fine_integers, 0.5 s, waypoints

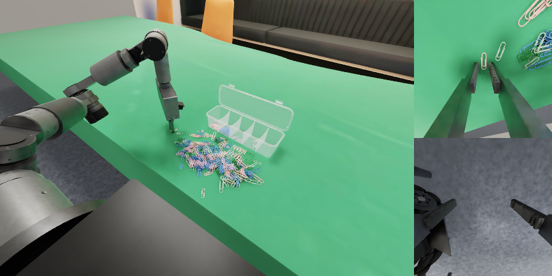R 180 -379 -498, 10 -5 -99, 5 -100 6, 92. L 494 452 12, -1 0 -100, -57 -82 0, 18. Base. Head 35 42. Camera 130 32 447, 61 43 -67, 57 -82 0
17960,-37854,-49763,30816,775,1463,9200,49365,45171,1219,29976,-9378,-127,1781,0,0,0,6110,7315

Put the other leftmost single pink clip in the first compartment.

17957,-37838,-49775,30818,778,1463,9200,49601,45537,1207,30078,-9193,-33,310,0,0,5,6095,7312
